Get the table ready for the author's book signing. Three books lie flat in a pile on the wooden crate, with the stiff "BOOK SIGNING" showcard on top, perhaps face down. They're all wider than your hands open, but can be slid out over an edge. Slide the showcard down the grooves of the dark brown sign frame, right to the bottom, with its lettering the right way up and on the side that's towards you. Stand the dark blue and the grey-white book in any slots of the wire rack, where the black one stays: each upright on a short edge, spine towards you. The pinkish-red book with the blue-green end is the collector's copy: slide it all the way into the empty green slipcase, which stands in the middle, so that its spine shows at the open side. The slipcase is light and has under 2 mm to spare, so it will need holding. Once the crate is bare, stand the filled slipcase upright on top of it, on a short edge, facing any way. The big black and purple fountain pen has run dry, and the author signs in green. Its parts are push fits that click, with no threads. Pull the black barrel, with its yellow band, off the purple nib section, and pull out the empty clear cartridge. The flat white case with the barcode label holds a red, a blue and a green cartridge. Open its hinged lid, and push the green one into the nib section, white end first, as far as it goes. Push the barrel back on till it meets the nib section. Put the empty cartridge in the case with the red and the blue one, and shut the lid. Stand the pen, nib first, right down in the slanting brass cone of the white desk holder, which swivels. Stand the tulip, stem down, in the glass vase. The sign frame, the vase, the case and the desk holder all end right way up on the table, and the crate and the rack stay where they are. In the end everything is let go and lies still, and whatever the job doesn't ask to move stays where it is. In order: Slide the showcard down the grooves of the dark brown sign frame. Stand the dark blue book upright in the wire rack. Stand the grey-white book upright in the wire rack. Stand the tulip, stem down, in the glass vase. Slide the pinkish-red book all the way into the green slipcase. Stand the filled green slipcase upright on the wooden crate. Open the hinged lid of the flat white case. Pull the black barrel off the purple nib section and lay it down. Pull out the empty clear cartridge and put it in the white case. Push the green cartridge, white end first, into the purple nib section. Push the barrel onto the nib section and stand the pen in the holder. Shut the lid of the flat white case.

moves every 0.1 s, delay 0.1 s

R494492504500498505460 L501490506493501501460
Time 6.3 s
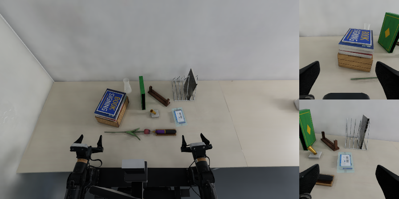C558 R564715325494525597599493508100 L424713321504528596600501495100

R487484507500496510460 L502481512487501503460
R474466516500492521460 L506468532477504504464
R463450524501490529470 L508461548471507505483
R456445533501490535482 L509469564470510503494
R453446538499491536494 L511480572471513500500
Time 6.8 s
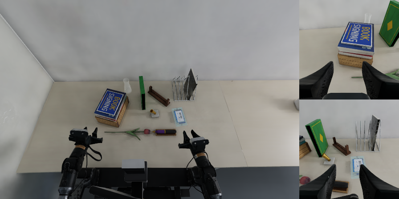C558 R553703331476524594596519519036 L425702333505556582599505490051

R450453542497493536500 L511496577474515497500
R448459544495494535500 L508508576477514495500
R446468545494496534500 L505520574480514494500
R444475545492497533500 L504527573483514492500
R440485544492497531500 L502535569486514491500
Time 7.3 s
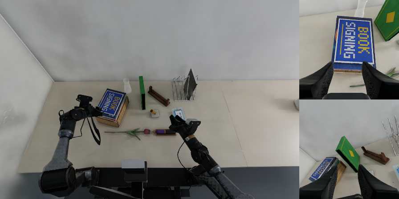C558 R532689348458518589574564522036 L427705365524580556595492471051

R438492542492498530500 L501540565488513490500
R435502537492499527500 L500537550491511491500
R434509534492499525500 L501530537493509492500
R436516528492501524500 L502516519496506495500
R436522524492501523500 L503506509498503497500
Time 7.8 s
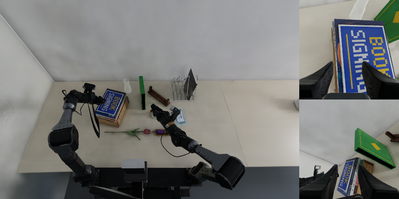C558 R505694362450516585546588510036 L425720386538583541589478461051

R437529517492501521500 L503500502
R439534512493502520500 L503499501
R442539505494502518500 L503499501
R444543500495502518500 L503499501
R449546494496502516500 L502500501
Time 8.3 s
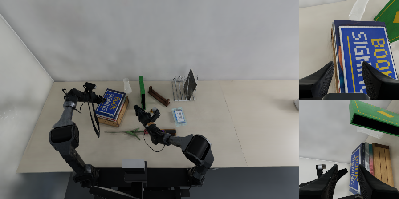C558 R479711366448514584522597498036 L425720386539583541589477460051

R452548490496502516500
R464539489497502512500
R473529491499502510500
R486514495500502506500
R494504499501501504500
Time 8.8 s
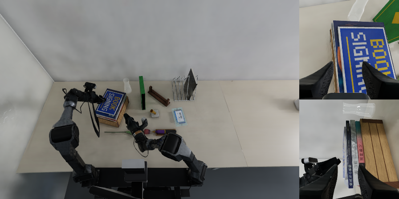C558 R465728361447512584508599491036 L426720386540582540589476460051

R498498501
R499497501
R499498501
R499498501
R499498501
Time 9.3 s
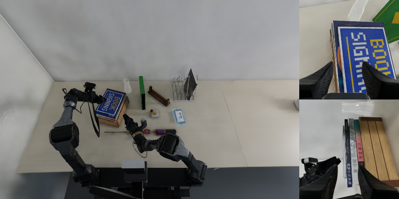C558 R465727361447510584506599492036 L426720386540582540589476460051

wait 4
L502501499
L503502499
L505506499501501499500
L507510498
L505511498
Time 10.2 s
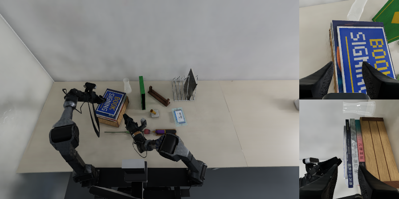C558 R465727361448510585506600492036 L426721386542582540588475459051

L503511500
L502508501
L502507501
L502505500
L502504500
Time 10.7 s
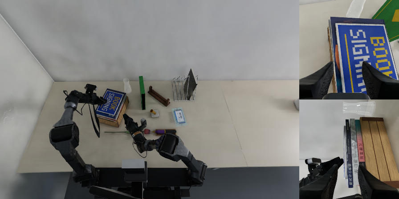C558 R465727361448510585506600492036 L427723385542581540588475459051

L504504500
L505503499
L509503498
L512501497
L515500496
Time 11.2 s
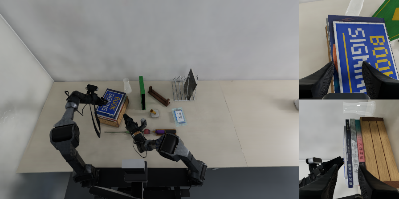C558 R465727361448510585506600492036 L428724385542582540588476458051

L518499495
L520499493
L521499492
L521499491
L520499492
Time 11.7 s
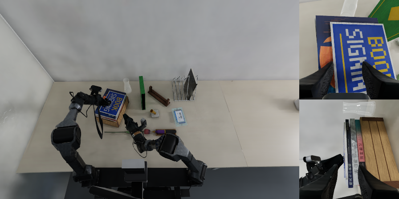C558 R465727361448510585506600492036 L434724384541582541588477458051

L515499493
L513499494
L511499494
L512499494
L511500494
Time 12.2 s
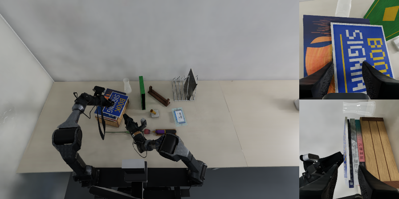C558 R465727361448510585506600492036 L440724383541581541588476459051

L511500494
L510500494
L507500494
L504500495
L502500496
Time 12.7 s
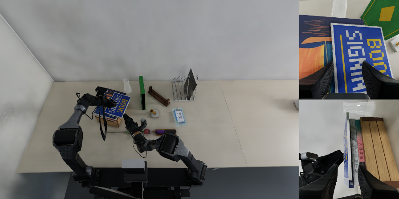C558 R465727361448510585506600492036 L443724382542581541588475459051

L502500496
L502500496
L501500497
hold
hold
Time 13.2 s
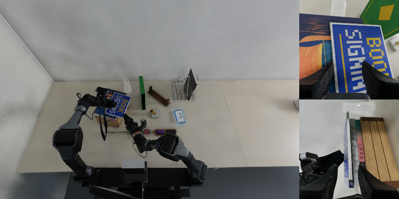C558 R465727361448510585506600492036 L443724381541582540588476459051

hold
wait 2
R500501504500502500500 L497496501
R499502508499503501500 L495493502500499499500
R496504515499505503500 L490483500
R495506521498507504500 L487474500502500499500
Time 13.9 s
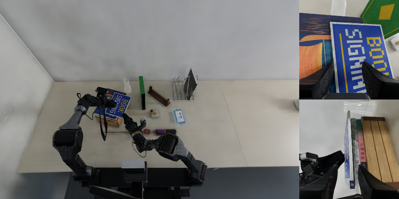C558 R463727362448508585505600493036 L443724381541582540588476459051

R495506523499506504500 L482466491507500497505
R497505523501504503500 L481464483511501496505
R498504517502502502500 L485470483511502496500
R497502517503502502500 L487472479513501496500
R495499517505501503500 L487473475515501496500
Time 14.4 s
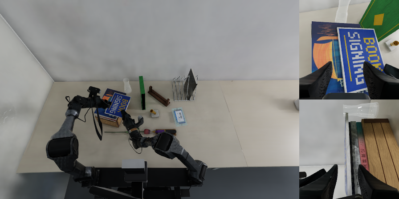C558 R460729370452505588500600495036 L436712375543575549587478457055

R496497515505501503500 L489476478515500497500
R498497513504501503500 L488475477517499498500
R498498512503501503500 L486474475519498499500
R500498509502500502500 L488480483515498500500
R501499506 L487481484517496501500
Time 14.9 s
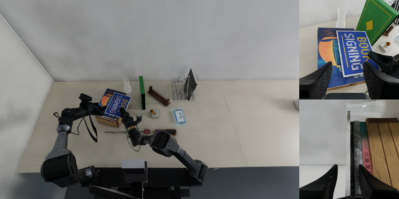C558 R458728374452499588498600500036 L432703363544563564587486453055

R502499504 L486482481517495501500
R502499503 L488485485514496501500
R503499503500501502464 L490487491512496502500
R503499503500501502464 L492489493510496501500
R502495502500501501479 L493492496508497501500
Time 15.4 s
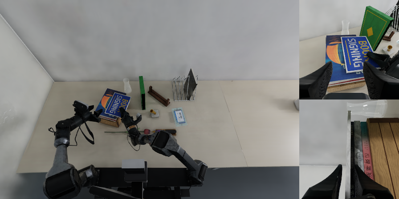C558 R458727375452497588496600501006 L429699356540552575589496455055

R502493501500501500495 L494493499505498500500
R501488501500500500495 L496495502503498500500
R501484500500500500495 L496495503
R501481500 L497496503
R502481500 L497496503
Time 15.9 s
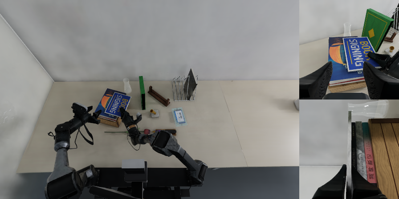C558 R457726375452498588497600501006 L428699355538550577590498456055

R502483500 L498496502
R503484500 L499497501
R503485500 L499498501
R503485500
R503487500
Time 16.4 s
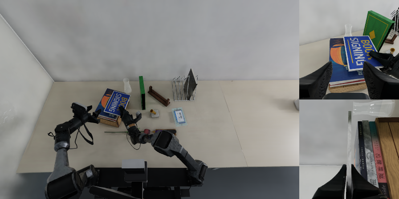C558 R457722375452498588497600501006 L428698356538549578590498457055

R503490500
R503492500
R503493500
R503493500
R502493500
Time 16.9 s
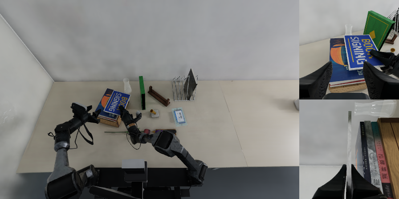C558 R458720375452498588497600501006 L427698356538549578591498458055

R501496500
hold
hold
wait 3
R504491505500499498495
R507481510500497495495
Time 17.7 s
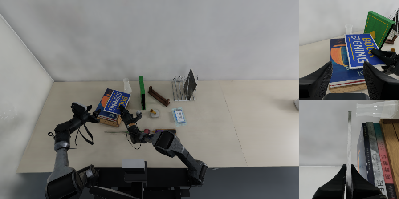C558 R458719375453498588497600500006 L427698356538549579591498458055

R518463517501495490495
R526449522503492485495
R536444521505491480495
R542446518506492477495
R548456518505496474495
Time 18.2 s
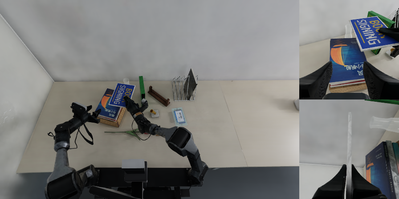C558 R470699385446505584515599504006 L427698356538549579591498458055

R551464521504499472495
R556470524502502471495
R559471526501503472495
R561468521501502472495
R563465516501501473495
